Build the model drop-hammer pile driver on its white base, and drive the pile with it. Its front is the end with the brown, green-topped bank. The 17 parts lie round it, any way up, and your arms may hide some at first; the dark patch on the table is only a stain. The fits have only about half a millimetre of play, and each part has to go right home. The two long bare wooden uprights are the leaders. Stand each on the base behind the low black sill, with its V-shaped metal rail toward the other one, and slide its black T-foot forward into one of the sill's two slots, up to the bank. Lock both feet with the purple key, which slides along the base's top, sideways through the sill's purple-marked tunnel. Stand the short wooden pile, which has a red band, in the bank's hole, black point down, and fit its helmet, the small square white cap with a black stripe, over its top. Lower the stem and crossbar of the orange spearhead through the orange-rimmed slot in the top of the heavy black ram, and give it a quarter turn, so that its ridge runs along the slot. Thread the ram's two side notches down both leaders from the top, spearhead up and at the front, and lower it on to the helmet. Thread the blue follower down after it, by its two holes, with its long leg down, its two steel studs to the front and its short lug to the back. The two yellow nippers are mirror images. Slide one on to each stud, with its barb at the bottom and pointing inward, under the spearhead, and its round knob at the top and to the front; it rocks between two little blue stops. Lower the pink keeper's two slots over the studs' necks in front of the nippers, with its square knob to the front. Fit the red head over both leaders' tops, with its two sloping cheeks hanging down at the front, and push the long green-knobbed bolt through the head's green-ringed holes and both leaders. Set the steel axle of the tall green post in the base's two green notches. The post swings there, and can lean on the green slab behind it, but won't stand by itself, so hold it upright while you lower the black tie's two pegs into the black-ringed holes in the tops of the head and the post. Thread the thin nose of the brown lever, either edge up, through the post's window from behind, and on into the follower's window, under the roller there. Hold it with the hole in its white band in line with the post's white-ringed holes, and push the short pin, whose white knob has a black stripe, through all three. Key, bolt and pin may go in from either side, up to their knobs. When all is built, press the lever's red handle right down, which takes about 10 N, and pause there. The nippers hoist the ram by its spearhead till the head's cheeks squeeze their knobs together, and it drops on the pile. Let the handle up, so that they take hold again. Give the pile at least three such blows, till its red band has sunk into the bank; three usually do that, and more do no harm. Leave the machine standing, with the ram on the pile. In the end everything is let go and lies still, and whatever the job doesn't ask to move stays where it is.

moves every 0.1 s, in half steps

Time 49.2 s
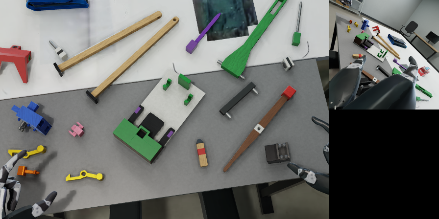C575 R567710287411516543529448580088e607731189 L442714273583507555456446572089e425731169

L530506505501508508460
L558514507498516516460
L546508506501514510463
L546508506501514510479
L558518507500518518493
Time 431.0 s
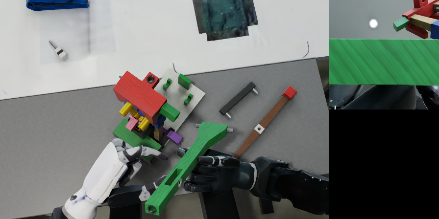C575 R514692279464408486408533523022e609715252 L501685274599504509495436577029e433738210

hold
hold
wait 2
L506500499
L512502499
L516500500
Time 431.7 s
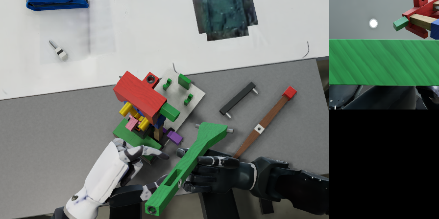C575 R514692279464408486408533523022e609715252 L502685274599504510495436577029e435738211

L516500500498502502500
L514500499
L516500498e536510501
L518500500e544514498
L514496501
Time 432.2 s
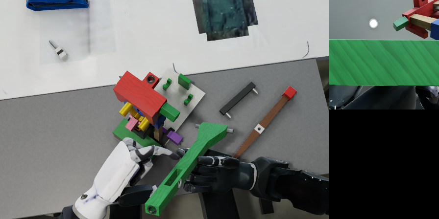C575 R514692279464408486408533523022e609715252 L506684274599506509497436577029e440740212

L514500501
L516504502
L518504500e543510496
L514504501e549510495
L508500503
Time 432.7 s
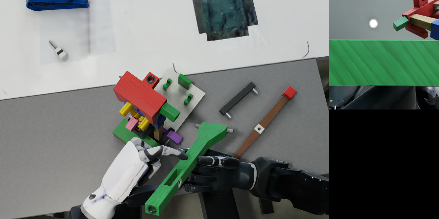C575 R514692279464408486408533523022e609715252 L509684274599506509497436577029e447741212

hold
hold
hold
L500502500498500500473
L500502500498500500473
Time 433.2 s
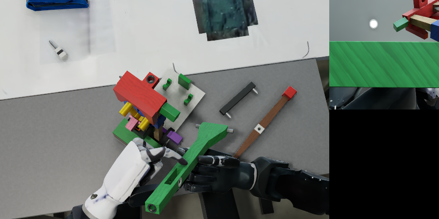C575 R514692279464408487408533523022e609715252 L510685274600506508498436577014e448742212

L498498502500498500489
L498498502500498500489
L498500502500498500489
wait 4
R500500500500500500523
R500500500500500500523
R500500500500500500515
R500502502500500500505 L505500494
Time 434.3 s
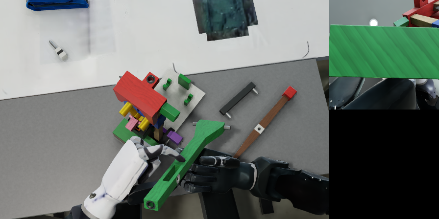C575 R514692279464408486408532523035e609715252 L509685275599506510495437577014e448742212

L505500494
L505500494
L502500496
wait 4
R508520503
R516542505 L500500496
R518552502506506497500
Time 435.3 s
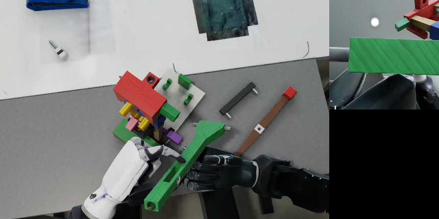C575 R516695279464408483408531524036e609716251 L509685274599506510496437577014e449742212

R517552494513510493500 Le535506491
R513534485521514492500 Le543508492
R510518479529518491500 L498496504
R510510479531522491500
R510510481529524491500
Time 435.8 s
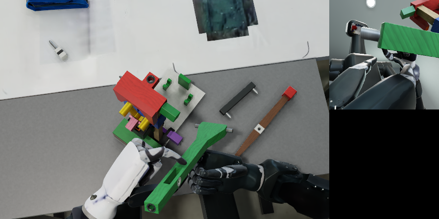C575 R518702275454417468415530543036e612717247 L509685274599505509496437577014e453742211

R511512485527524490500 Le545504492
R513514487527524488500 Le553504493
R515514493527524488500
R516514496527524488500e513518449
R518516498525526488500e512524441
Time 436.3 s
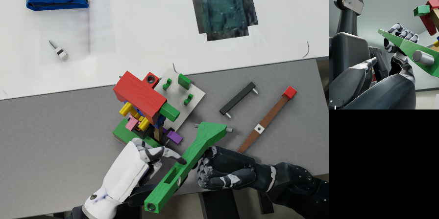C575 R521703274439433457430522568036e615718240 L509685274599505509496437577014e459743210

R518524496519526488500 Le541502496
R515524491519526488500 Le547500496
R518516500523528488500e507520442
R524514504523528486500e506522438
R522522500517528486500
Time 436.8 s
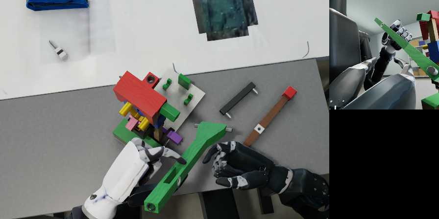C575 R525707274422452461450512586036e618722229 L509685274599505509496437577014e463743209

R520524496517526486500 Le526500498
R528518503519526486500e501514442 Le528498499
R533512509521528486500e498518438
R529518507517528486500
R528516507515526487500
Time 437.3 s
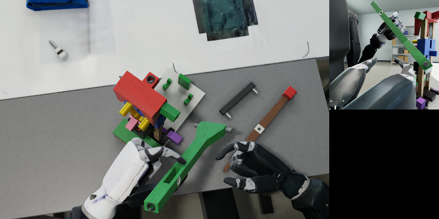C575 R531711277408471473472499596036e619724218 L509685274599505509496437577014e466743209

R535506513519528488500e493514447
R541500518521530486500e487518445
R539506516517530488500 Le516498500
R537508512515528487500 Le516498500
R543504514517530488500
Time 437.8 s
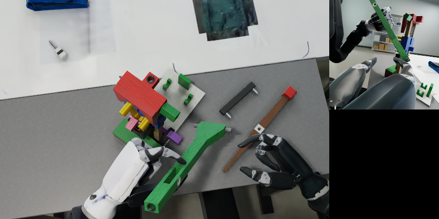C575 R540711282401487494496482598036e618725208 L509685274599506509496437577014e468743209

R547500512519530486500e485512450
R549500511518528484500e479516448
R547502508515528485500 L511502491500510502490
R546506504513528485500 L522504482501520506490
R552502505516530483500 L531506469505530509490
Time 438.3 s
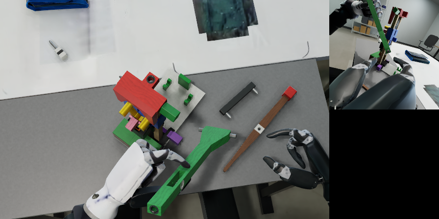C575 R553711287402503518516465592036e616726199 L512686272600507502503436577014e467743210

R554498503516530481500 L536506463507536511490
R552498499514526481500e486504456 L532508461505538511490
R551500497514524481500e484506456 L526510460505538513490
R541504496509520487500 L519504472509536513490
R529504495507516491500 L512496481513534513490
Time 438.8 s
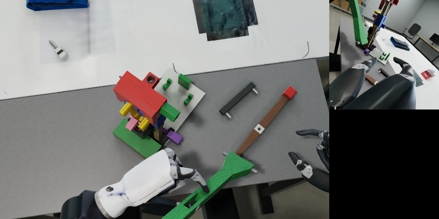C575 R565710288409515540528450582036e615726192 L518688263594517471533435568014e460741218

R517500494505510494500 L503472514525524514490
R505498494 L496452540535514513490
R500500496 L495458534526506506490
L493454531524506504490e465460575
L493446535528508507490e460448583
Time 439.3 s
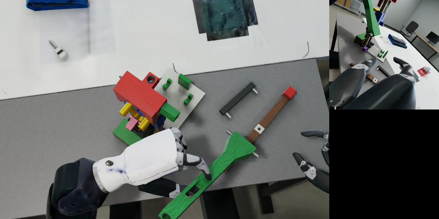C575 R566710287411516542529449581036e614726190 L518680269589531467545426550014e453733236

L493448533526504506490
Re488508497 L494446538524504506490
Re488508497 L494442546521504508490
L495442548521502508490
L499462556507498509490
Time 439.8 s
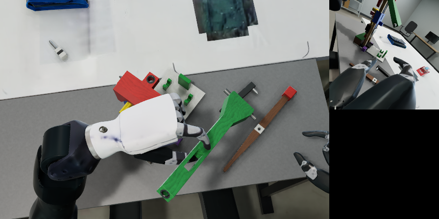C575 R567710287411515543530448580036e613727189 L517669279586542471550422537014e448721252

L502486566493496511490e476448546
L501500574487496513490e472450542
L499504574485494515490
L499504574483494512490
L499504574481494512490
